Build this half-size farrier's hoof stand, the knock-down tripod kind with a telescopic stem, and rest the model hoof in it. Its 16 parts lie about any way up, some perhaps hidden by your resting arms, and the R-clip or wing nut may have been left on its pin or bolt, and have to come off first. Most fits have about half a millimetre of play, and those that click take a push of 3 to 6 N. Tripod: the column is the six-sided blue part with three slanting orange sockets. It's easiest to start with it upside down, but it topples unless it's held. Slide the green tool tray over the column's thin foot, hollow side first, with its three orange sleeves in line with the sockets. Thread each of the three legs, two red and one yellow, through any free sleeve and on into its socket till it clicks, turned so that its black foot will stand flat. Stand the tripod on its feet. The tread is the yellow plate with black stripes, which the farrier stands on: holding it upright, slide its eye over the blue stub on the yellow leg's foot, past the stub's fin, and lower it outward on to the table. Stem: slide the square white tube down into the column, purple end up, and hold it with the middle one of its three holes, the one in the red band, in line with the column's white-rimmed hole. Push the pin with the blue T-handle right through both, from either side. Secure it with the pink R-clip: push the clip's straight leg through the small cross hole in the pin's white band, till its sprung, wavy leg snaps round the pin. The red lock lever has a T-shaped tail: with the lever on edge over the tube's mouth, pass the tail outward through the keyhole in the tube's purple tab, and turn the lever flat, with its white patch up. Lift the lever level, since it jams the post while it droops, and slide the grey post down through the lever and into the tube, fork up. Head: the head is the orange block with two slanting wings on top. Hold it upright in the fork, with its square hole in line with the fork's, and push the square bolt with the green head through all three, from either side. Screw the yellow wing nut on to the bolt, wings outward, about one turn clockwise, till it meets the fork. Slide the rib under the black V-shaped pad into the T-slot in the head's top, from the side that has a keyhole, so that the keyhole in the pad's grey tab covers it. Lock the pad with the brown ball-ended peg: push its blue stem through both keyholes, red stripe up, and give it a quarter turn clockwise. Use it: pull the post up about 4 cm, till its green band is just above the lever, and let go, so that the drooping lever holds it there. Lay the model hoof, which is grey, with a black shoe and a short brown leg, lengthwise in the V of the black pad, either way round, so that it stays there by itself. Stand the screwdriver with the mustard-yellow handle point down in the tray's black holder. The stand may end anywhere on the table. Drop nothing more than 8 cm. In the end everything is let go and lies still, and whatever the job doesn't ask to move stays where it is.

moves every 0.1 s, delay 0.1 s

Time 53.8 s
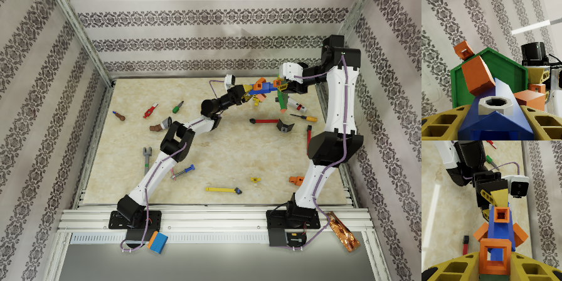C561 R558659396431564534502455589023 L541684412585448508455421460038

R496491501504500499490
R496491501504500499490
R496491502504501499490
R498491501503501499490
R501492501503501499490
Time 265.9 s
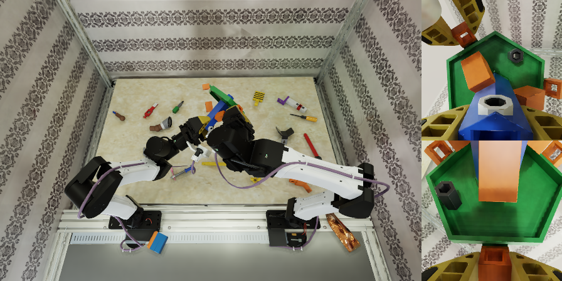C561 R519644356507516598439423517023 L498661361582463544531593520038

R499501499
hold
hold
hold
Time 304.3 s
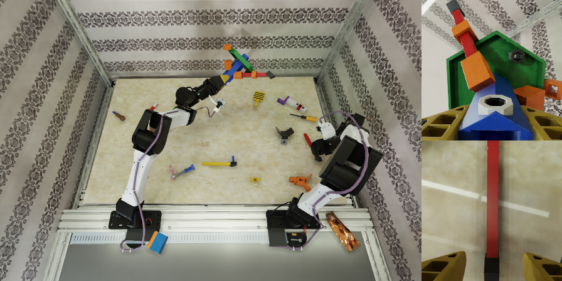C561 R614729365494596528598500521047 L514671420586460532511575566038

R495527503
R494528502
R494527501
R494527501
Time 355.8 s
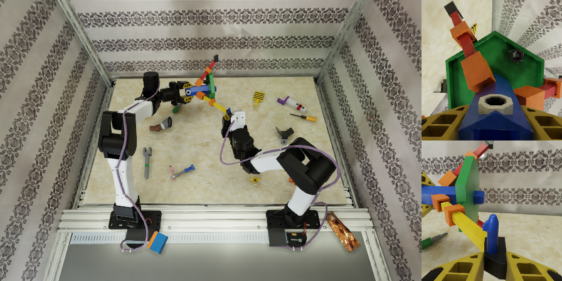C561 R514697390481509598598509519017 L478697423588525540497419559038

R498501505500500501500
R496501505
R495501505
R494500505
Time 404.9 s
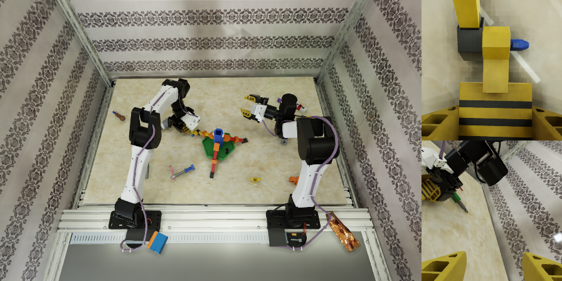C561 R530699405410505543526426562046 L466740404518597485433501425050

R494496504498501499500 L499499499500499501531
R486491509496501496500 L498493500500499501517
R479483514495501494500 L498488501
R469473513494501491500 L496475503
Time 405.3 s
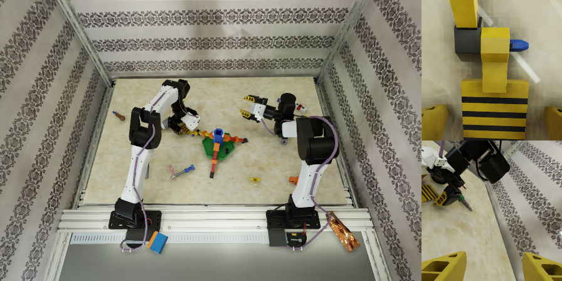C561 R529701406410508543525430567046 L466741403518597485433501425080

R466468509494501488500 L493463504
R467464499493501485500 L488452501501493500500
R469463491493501483500 L481449493500487500500
R474466480492500481500 L474443484499476499500
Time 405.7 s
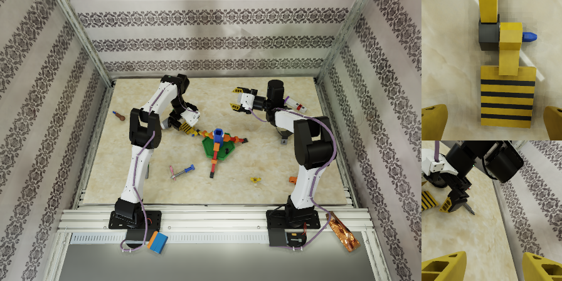C561 R517694410411521541518434573046 L466735406519598488435503424080

R477468471491499479500 L472427482502467497500
R483469460491497477500 L473414483507460495500
R488468451492495476500 L476410487511456493500
R494469441492493475500 L478417490511455493500
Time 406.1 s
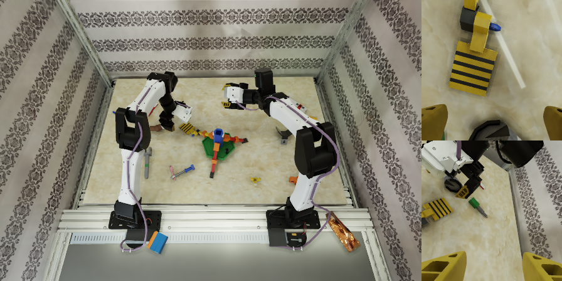C561 R508685403416541536504440580046 L456722399521597491459500409080

R498470435492492475500 L479426492510456492500
R494482438490492475500 L483440494508462493500
R490494442489493475500 L487450494507468494500
R479514452487495476500 L493462497507479495500
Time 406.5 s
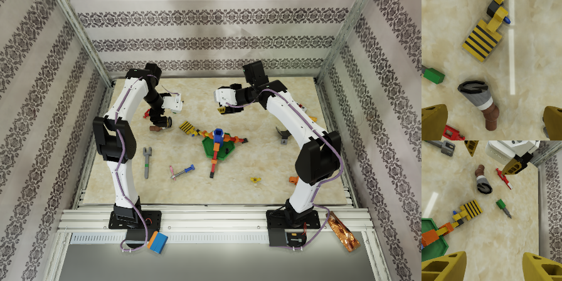C561 R503677388426562525486448584046 L449704395524597506497507400080

R470531463485497476500 L497471499506486496500
R462548470484499475500 L498476501506492497500
R460556473484502474500 L498477502506494497500
R463553469488503474500 L498477502507496497500
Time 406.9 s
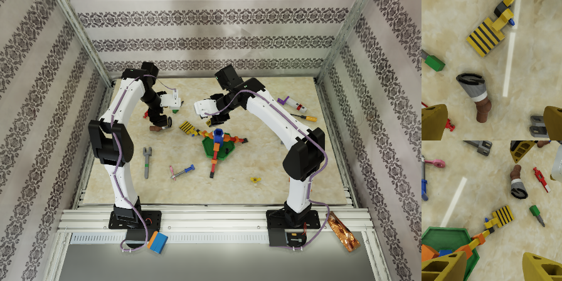C561 R490685376441580512470465589046 L448702394524597509510506401080

R464546467491504475500 L498477502507497497500
R467542463495504476500 L499478501507498498500
R469543461497504475500 L501483501505499498500
R474546457499503475500 L502491501503500499500
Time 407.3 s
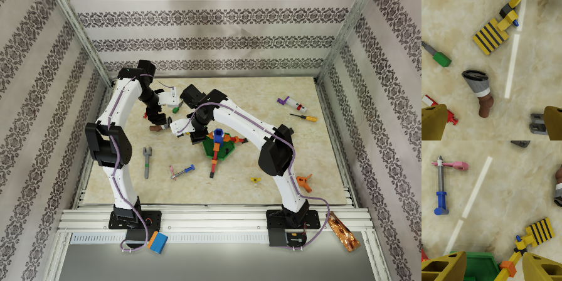C561 R474702365462592504462481591046 L447697394525596513513511401080

R477547455501503474500 L501499502
R484546454504502474500 L501501502
R487543454506502475500 L501501502
R495534462507501479500 L501501502
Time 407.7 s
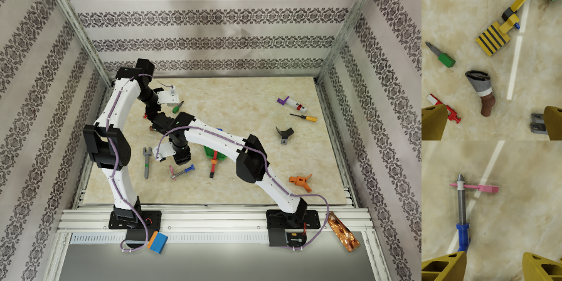C561 R463718349484599504458489590046 L448696394526595515513512402080

R501526470507502482500 L501501501
R508513485505502487500 L501501501
R509504495504502492500 L501502501
R511499501502502494500 L501502501
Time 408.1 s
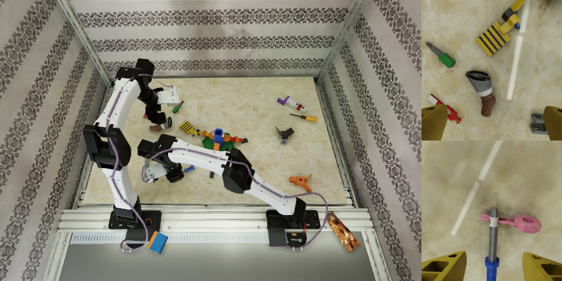C561 R459727338498600509455491589046 L448696394526595515513512402080

R510498502501502495500
R509499501501501496500
R508499501501500496500
R507500500500500496500
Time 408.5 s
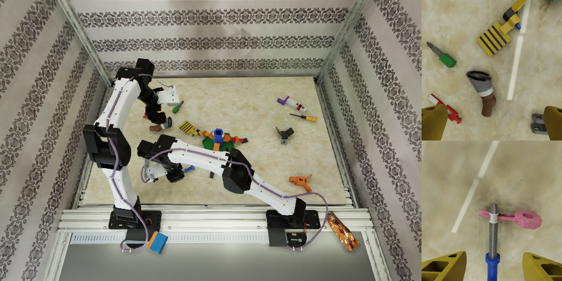C561 R459726339500599511456490589046 L448696394526595516513512402080

R507500500500500496500
R505500500
R503501500
R501502500
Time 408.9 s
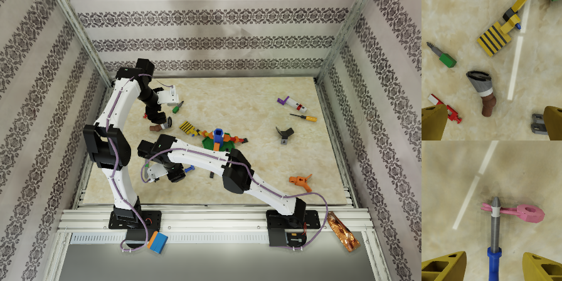C561 R461726339502599511456491589046 L448696394526595516513513402080

hold
hold
hold
hold
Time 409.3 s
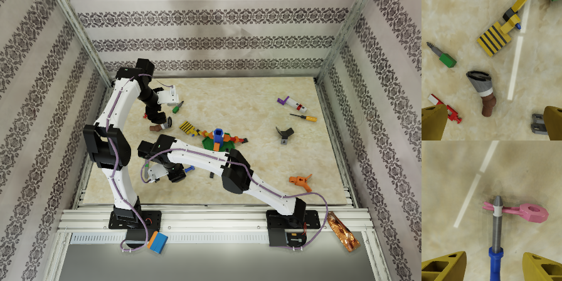C561 R461726339504599511456492589046 L448696394526595516513512402080

hold
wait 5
R501505501500500500495
R501509503500501500495
R502516505
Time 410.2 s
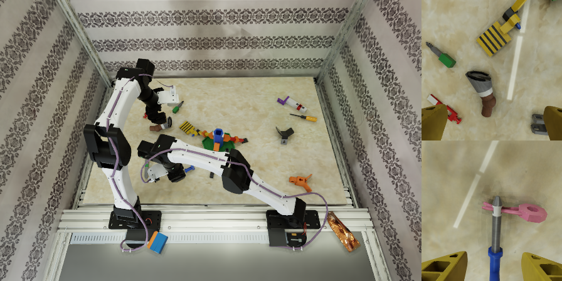C561 R461727339504599511456492589043 L448696394526595515513512402080

R500519508
R498514508
R495511508502501504500
R494511506502500504500
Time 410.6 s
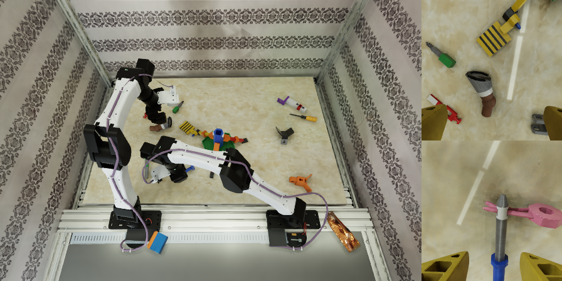C561 R463732339507599510457494590042 L448696394526595515513512402080

R495510504502500504500
R494506505502499504500
R494505505502499504500
R494504506502499505500
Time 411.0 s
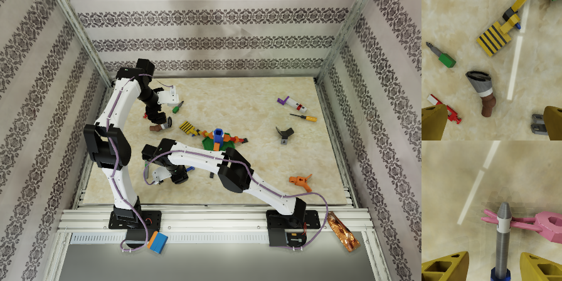C561 R463736340507599510457494590042 L448696394526595515513512402080

R495505505502499504500
R496504505502499503500
R494500505502499504500
R495500505502499504500
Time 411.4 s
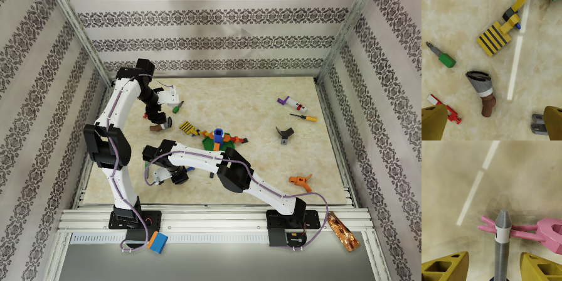C561 R463738340507599510457494590042 L448696394526595515513512402080

R496500504502499504500
R497499504501499503500
R497497504501499503500
R495495504501499504500
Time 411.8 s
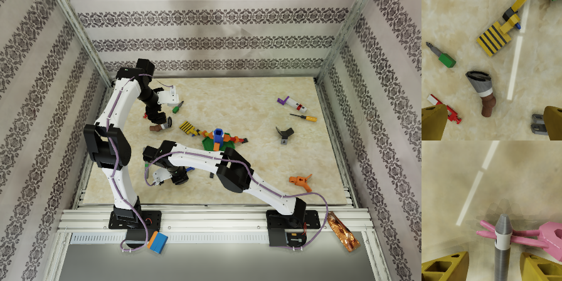C561 R463739340507599510457494590042 L448696394526595515513512402080

R495495504502499504500
R496495503501499503500
R497494502
R497492502
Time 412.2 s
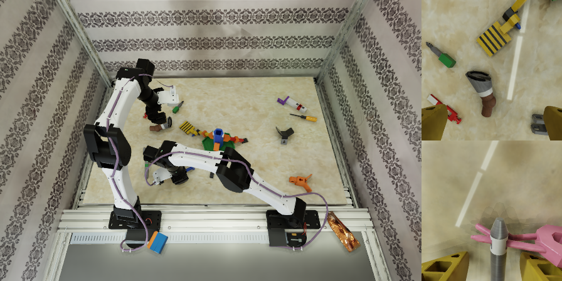C561 R463740341506599511457493590042 L448696394526595515513512402080

R497492501
R498492501
R498492501
R498492501
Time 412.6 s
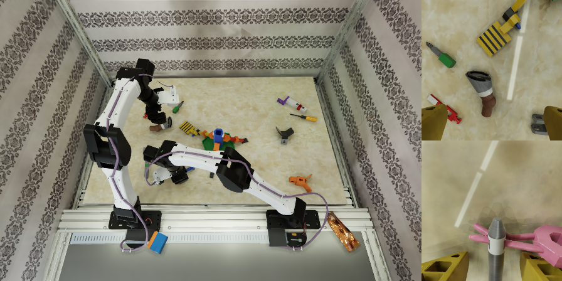C561 R463740341506599511457493590042 L448696394526595515513512402080

R498494500
R499496500
R499498500
hold
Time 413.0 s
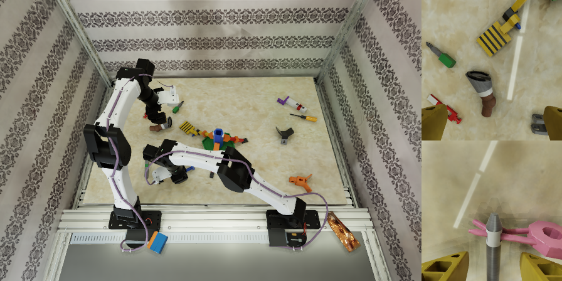C561 R462739341504599511457492590042 L448696394526595515513512402080

hold
R500499500500500501460
R500499500500500501460
R500500500500500500482
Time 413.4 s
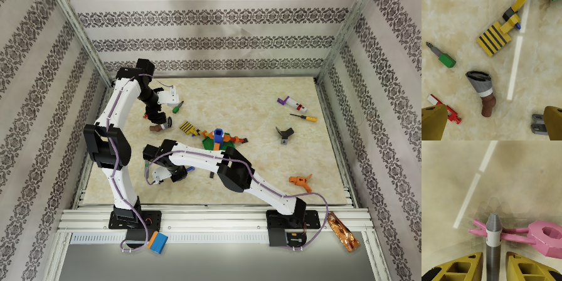C561 R462738341504599511457492590014 L448696394526595515513512402080

R500501499500500500492
R501503499500500499492
R501503499500500499492
R501495499
R501487499
R501480499
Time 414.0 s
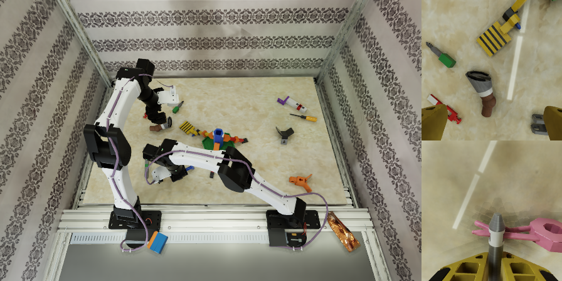C561 R462737341503599512457491590009 L448696394526595515513512402080

R503476498
R507484497499500497492
R510493496498500495492
R510498496498500495492
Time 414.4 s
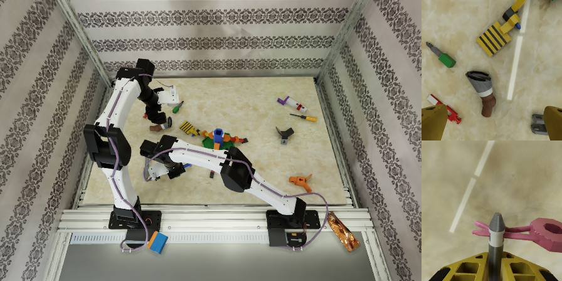C561 R460731342500599513457488590009 L448696394526595515513512402080

R508498497499500496492
R506499497499500497492
R506499497499500497492
R505499498
